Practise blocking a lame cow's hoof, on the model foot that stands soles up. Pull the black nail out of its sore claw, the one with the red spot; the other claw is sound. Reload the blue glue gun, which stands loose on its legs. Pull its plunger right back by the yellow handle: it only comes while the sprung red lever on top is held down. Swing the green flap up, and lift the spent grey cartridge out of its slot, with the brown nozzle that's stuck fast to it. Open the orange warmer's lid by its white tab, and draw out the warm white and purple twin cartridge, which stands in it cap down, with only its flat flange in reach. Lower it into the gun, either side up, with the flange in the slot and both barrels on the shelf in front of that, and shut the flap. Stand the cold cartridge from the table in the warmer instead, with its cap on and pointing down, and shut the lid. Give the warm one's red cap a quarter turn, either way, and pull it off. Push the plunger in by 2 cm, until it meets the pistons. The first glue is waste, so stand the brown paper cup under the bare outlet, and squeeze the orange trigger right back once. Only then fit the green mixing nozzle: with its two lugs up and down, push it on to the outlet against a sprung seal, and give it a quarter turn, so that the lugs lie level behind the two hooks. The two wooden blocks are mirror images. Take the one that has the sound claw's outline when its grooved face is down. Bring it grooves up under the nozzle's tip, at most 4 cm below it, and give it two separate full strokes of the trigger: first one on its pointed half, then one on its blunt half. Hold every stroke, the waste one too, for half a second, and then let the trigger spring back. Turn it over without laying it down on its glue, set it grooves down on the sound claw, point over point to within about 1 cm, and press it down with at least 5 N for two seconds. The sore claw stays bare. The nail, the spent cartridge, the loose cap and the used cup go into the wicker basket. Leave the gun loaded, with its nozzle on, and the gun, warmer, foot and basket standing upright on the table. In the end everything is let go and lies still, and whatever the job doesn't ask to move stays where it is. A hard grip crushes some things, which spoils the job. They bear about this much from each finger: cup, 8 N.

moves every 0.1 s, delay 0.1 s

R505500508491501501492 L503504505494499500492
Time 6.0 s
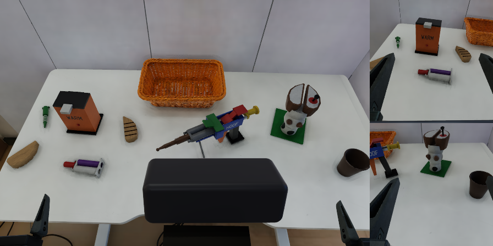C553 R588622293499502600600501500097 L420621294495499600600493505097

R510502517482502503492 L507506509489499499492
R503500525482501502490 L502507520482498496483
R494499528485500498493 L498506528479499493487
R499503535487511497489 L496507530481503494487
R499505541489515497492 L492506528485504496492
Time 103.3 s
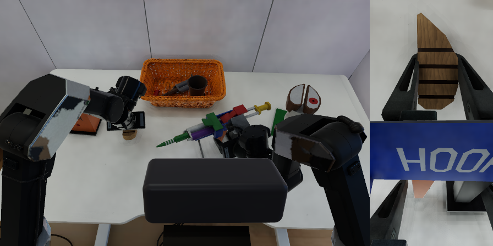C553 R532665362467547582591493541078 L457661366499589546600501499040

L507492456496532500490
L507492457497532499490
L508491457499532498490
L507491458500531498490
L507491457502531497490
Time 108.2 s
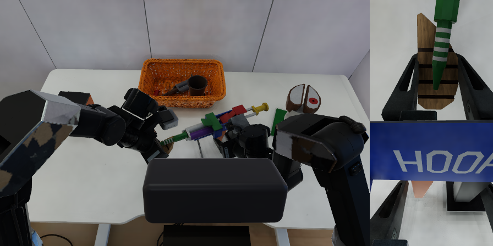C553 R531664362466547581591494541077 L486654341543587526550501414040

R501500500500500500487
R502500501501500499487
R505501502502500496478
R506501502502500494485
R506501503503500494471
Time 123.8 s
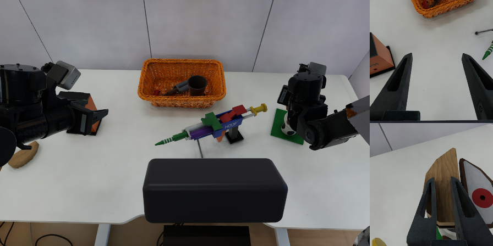C553 R582632380533536587593502464019 L449611343536558573590500456057

R499510498497499500500
R499516497494499499500
R500524494491499498500
R501531490489499498500
R501530491489499498500
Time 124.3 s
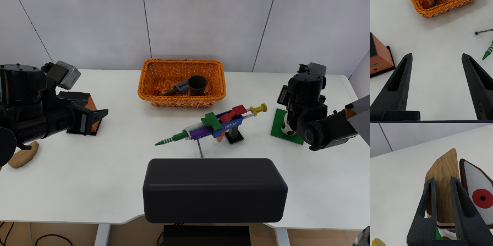C553 R582632380533536587593502464019 L449611343536558573590500456057

R501530491490499498500
R501530491490499498500
R501530491489499498500
R501530491489499498500
R501530491489499498500
R501530491489499498500
R501530491489499498500
R501530491489499498500
R501530491489499498500
R501529491489499498500
R501529491489499498500
R501530491489499498500
R501530491489499498500
R501530491489499498500
R501530491489499498500
R501529491489499498500
R501530491489499498500
R501530491489499498500
R501530491489499498500
R501530491489499498500
R501529491489499498500
R501529491489499498500
R501530491489499498500
R501530491489499498500
R501529491489499498500
R501530491489499498500
R501530491489499498500
R501530491489499498500
R501530491489499498500
R501529491489499498500
R501530491489499498500
R500530491489499498500
R500517495494499499500
R499504500498500500500
R499502501499500500500
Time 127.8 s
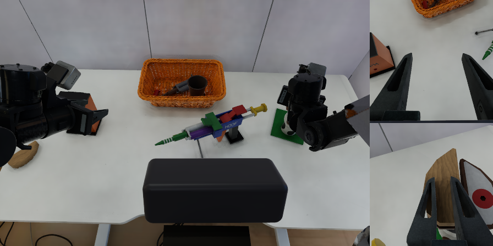C553 R582632380533536587593502464019 L449611343536558573590500456057

R498499501500499501500
R497488498
R496478495
R490468480501500500517
R483459469504500501517
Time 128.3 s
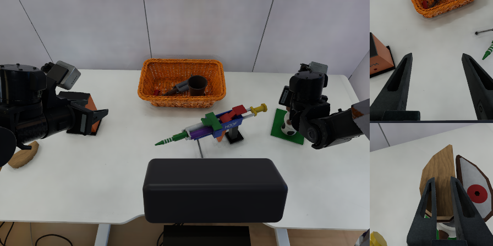C553 R582628376535539585593499463026 L449611343536558573590500456057

R478461463504498501525
R480468463503498501517
R484476471503498501517
R487480479503498501510
R493487489502499501505
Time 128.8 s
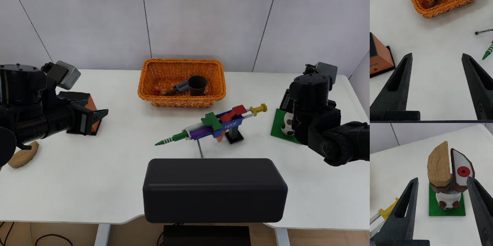C553 R575616360533537586593501464059 L449611343536558573590500456057

R495492497
R497493500
R498494501
R498494501
R498494501
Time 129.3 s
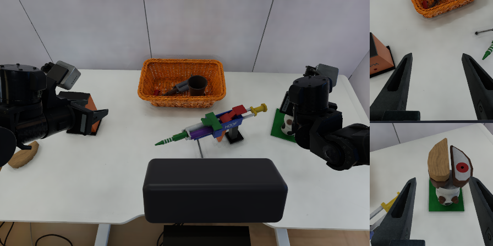C553 R574616359533538586593501464059 L449611343536558573590500456057

R498494501
R498496501
R499497501
hold
hold
hold
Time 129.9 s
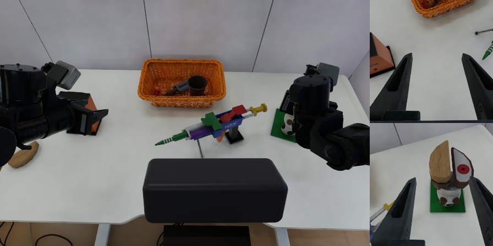C553 R574615359533537587593501464059 L449611343536558573590500456057

hold
hold
hold
hold
hold
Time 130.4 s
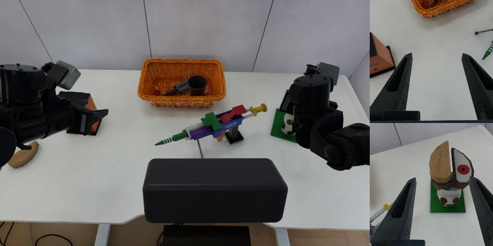C553 R574615359533537587593502464059 L449611343536558573590500456057

hold
hold
hold
hold
hold
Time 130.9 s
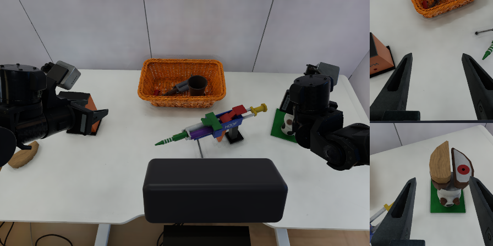C553 R574615359533537587593502464059 L449611343536558573590500456057

done
